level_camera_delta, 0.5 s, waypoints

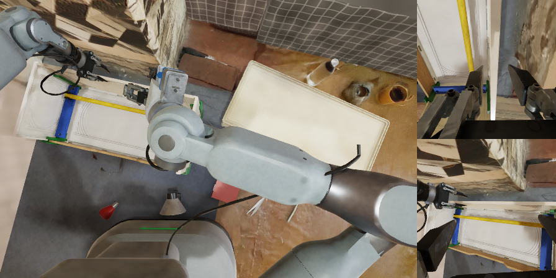R -168 618 195, -36 78 51, 89 45 -4, 101. L -391 828 305, 24 97 -5, 22 0 98, 33. Camera 1137, -2 100 9, 100 2 0

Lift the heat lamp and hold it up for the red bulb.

R500500500500500500501 L498494500500500500503
